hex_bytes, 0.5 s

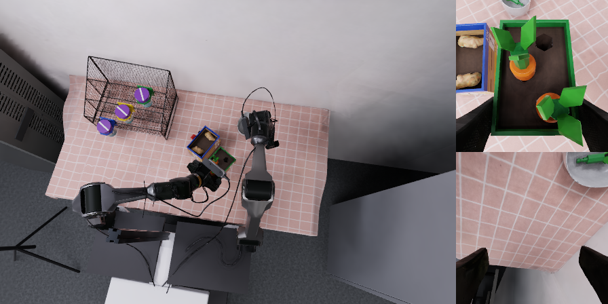R 186 1061 411, 35 93 14, -22 -7 97, 99. L -61 1054 240, 36 83 42, 75 0 -66, 84. Camera 1212, 1 96 29, 100 -1 0

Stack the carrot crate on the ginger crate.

80080080080080080000F7957DC7D384A80E7AA92F
